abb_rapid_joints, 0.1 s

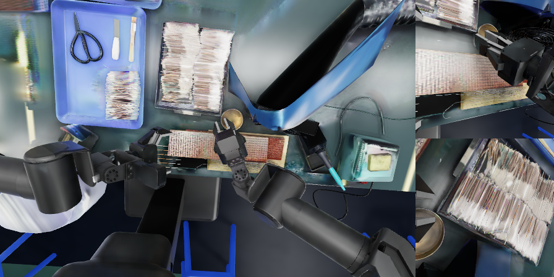R joints 102 -103 -50 -132 -80 8 -37, 300 -214 55, 52 26 -82, 44 -90 0, 23. L joints -42 37 -71 -137 43 68 -8, 230 -71 125, 0 -64 -77, -100 0 0, 104. Camera 447 -154 797, -25 -2 -97, 7 -100 1
T_ROB_R: MoveAbsJ [102.0,-103.2,-50.3,-132.4,-79.7,7.6,-36.8], vmax, fine, tool0;
T_ROB_R: g_MoveTo 22.6;
T_ROB_L: MoveAbsJ [-42.2,36.6,-70.7,-136.8,43.5,67.9,-8.3], vmax, fine, tool0;
T_ROB_L: g_MoveTo 103.8;

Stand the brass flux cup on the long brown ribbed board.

T_ROB_R: MoveAbsJ [102.7,-104.5,-50.2,-131.2,-79.8,6.7,-36.9], vmax, fine, tool0;
T_ROB_R: g_MoveTo 21.9;
